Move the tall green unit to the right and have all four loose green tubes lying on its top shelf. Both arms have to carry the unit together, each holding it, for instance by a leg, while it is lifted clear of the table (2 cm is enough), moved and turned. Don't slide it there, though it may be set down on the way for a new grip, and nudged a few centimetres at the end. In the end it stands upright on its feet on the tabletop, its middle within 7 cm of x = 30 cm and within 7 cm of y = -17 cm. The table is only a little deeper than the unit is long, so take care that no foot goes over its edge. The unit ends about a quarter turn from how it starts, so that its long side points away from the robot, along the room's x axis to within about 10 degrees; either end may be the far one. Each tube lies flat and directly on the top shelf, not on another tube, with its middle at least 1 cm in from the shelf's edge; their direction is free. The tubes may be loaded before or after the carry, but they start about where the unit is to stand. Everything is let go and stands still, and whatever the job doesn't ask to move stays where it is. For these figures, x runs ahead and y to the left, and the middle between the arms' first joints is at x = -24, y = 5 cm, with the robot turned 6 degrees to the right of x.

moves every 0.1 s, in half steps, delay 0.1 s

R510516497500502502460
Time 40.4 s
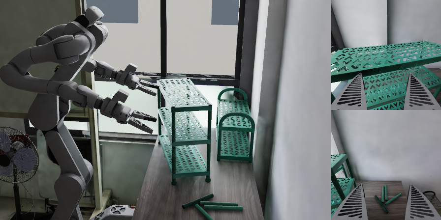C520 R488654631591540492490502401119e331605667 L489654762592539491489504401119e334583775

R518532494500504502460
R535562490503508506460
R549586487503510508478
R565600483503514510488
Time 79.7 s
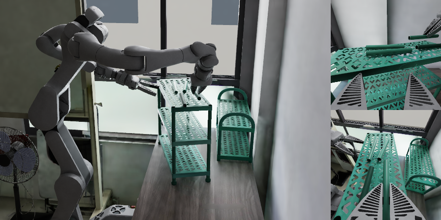C520 R537639702491573568599501513016e470587605 L489654762592539491489504401119e334583775

R499520510
R501506506
hold
hold
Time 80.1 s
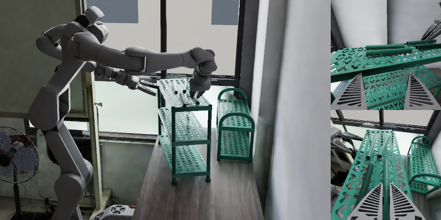C520 R536644704491573568599501513016e469588605 L489654762592539491489504401119e334583775

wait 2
R500498500502502500524 L489508515
R500496500502502500524 L477516530
R501480490500500500519 L460534560
R504464481 L450546585e505480528
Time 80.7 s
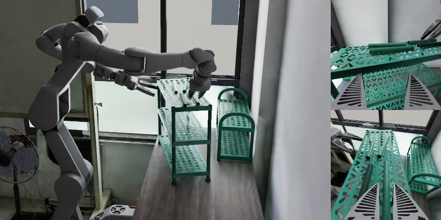C520 R535644704491572568599501513037e469588604 L486656767592539491488504401119e334581776

R517450444506508499500 L455550595499478506460e500488504
R527444413512516499500 L467550592497460510460
R536468382522528496525e428506425 L477544589493444515466
R541492365530538495525e405526419 L484540584494434517489
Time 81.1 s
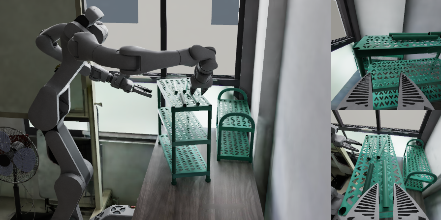C520 R539635692496568573600500506044e463587598 L478666786590543508508502400071e334580775

R539510351532542497513 L495528567497450512495e505544485
R538510354534544497500 L501520554497466508500e511544525
R536512360528540497500 L508512517496486502500
R533512370522532500500 L508502499
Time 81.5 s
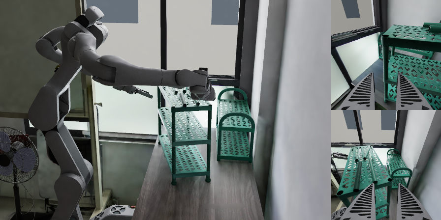C520 R547635665520549585597499478062e446593585 L477672800579551535540501408063e334587770

R527506405516522498500 Le505500532
R518506434508512499500 Le506498538
R509500467504506500500 L502500496
R505496489
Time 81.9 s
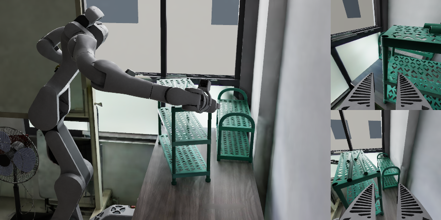C520 R551637647531541586594502465062e440596583 L477672799579551535540501408063e335588773

R502496500
R502494500
R502494500
R502494500
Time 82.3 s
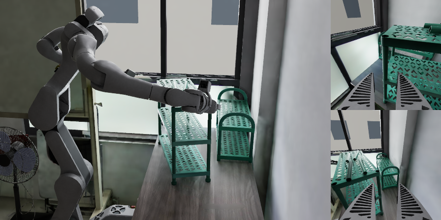C520 R551637647532540586593502464062e440596583 L477672799579551535540501408063e335588774

R502496500
hold
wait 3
R498502504e502502502
R498508518498496498500e507508505
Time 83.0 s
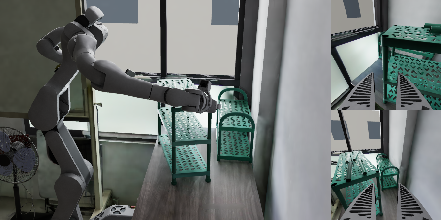C520 R552636647533540586593501464062e440597583 L477672799579551535540501408063e335588774

R491524535496490500500e513520513
R487536554496488500500e520530520
R486548562496488502500e519540526
R481556570496486502500e519550532
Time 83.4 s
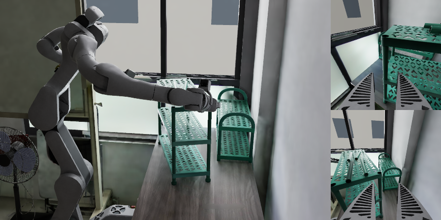C520 R551638654529541587595498469062e442601586 L477672799579551535540501408063e335588774

R479560574496486502500e516558539
R479564570498490502500e508564541
R478564564500492502500e500568544
R481566552502496504500e495570547
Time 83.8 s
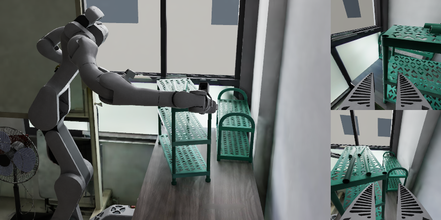C520 R550646667523542588597495477062e445612593 L477672799579551535540501408063e335588774

R484566540505502506500e486570546
R486570523503506506500e476568545
R485570512503508508500e472562543
R484568504505510508500e470556539
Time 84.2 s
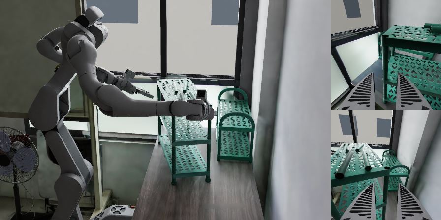C520 R550656672526541588596495474062e443624602 L477672799579551535540501408063e335588774

R485564493503512508500e467548533
R485558489503512510500e471538527
R485548491503508508500e478528520
R489534495501504506500e487516513
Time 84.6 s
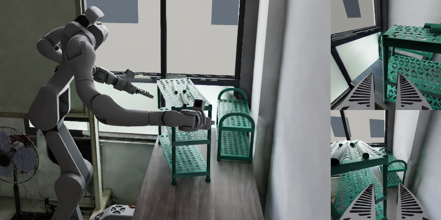C520 R549666669532540586594499465062e437633607 L477672799579551535540501408063e335588774

R494518497e495506507
R496510498
R498508498
R498506500
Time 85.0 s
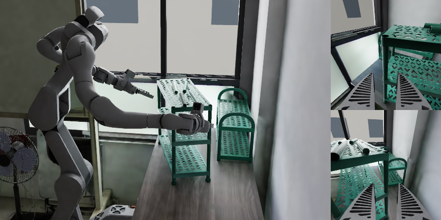C520 R548668669533540586593501464062e436634609 L477672799579551535540501408063e335588774

R498506498
hold
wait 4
R505506514 L515508507
R511512525 L527518513
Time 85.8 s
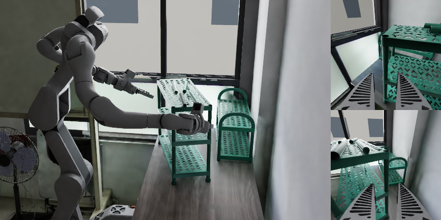C520 R548669669532540586593501464062e436635609 L478672800579551535540500409063e336590775

R517520551 L552530521
R525526568e520502520 L569540527
R527528574e524500524 L565532524
R533518565 L552524517502502500500
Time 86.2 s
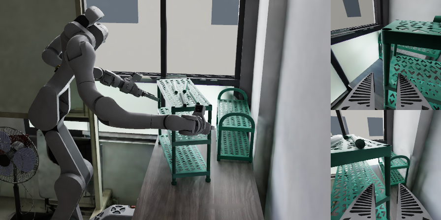C520 R551675680532541585593502464062e439636613 L487679805578551535541501409063e340602777

R526512556502500498493 L537518512502502500493
R516508543502500498493 L529512509500500500493
R511506531500500498493 L515506505500500500493
R509506525 L506502501
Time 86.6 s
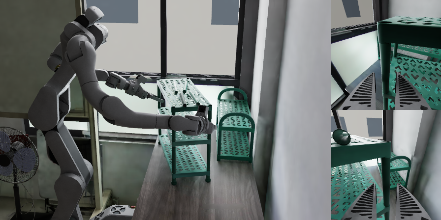C520 R555678689533540586593502464054e443636619 L493682807579551535540501408055e345610779

R505502514500498498486 L502502502500500500486
R503500506500498498486 L502500500500500500486
R500498504500500500486 L502500500500500500486
R498498504500500500486e501496490 L502498500500500500486
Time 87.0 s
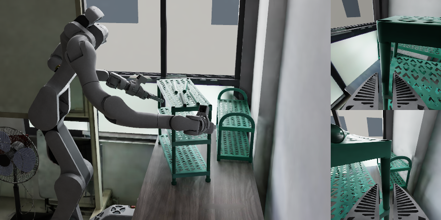C520 R556679691533540586593501464035e444636620 L494682807579551535540501408036e345611779

R498498504500498500486 L502500500500500500486
R502494500500498498486 L500500500500500500486
R500496502500500498488 L500500500500500500488
R500498504500500500493 L500500500500500500493
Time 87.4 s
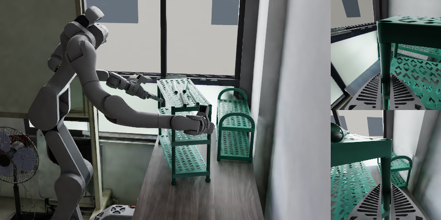C520 R556679691532541585593501464021e444636619 L494682807579551535540501408021e345611779

R498498502500500500493 L500500500500500500493
R498500502500500500493 L500500500500500500493
hold
hold
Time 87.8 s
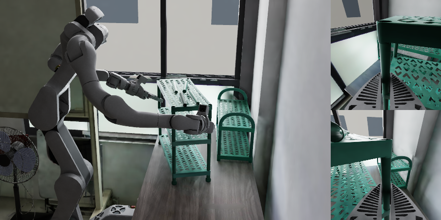C520 R556679691533541585593501464021e444636619 L494682807579551535540501408021e345611779

hold
R500494502 L500494500
R500490502 L500490500
R500480500 L500480500
R500472500 L500472500
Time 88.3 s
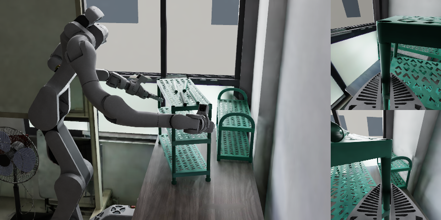C520 R556678692533541585593501464021e444635618 L494681807578551535540501408021e345611779

R500466500 L502468498
R500466498 L502466498
R497470494 L501470494
R493474489 L501474492
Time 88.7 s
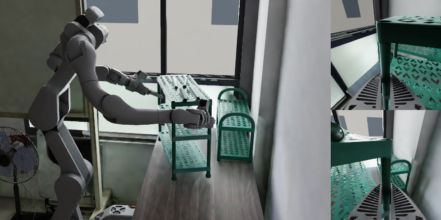C520 R556672691533541585593501464021e443635616 L494675807578551535540502408021e344609779

R486484477502504500490 L500484484500504500490
R479492468 L502490478
R469502449500506502490e451496451 L503496468500506500490
R460502438500510500490e438494444 L506494461500508500490
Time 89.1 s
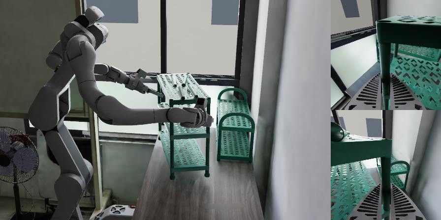C520 R553669686535540585592501462021e438635611 L494673804579551534539501408021e343607780

R448504421498512500490 L511494451500510500490
R437508410498512500490 L514494442502512498490
R428512401498514502490 L518496436502514498490
R419512398498516502490 L522494436502514500490
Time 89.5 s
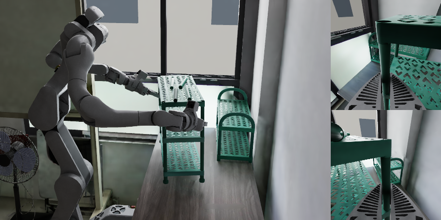C520 R544667670543540581588501453021e422632599 L496673792581552527532500405021e344608781

R415514398498518502490 L532494435502516500490
R412518400498518502490 L536494434502516498490
R410520404498520504490 L544492433504516498490
R406524407498520504490 L550494435504516498490
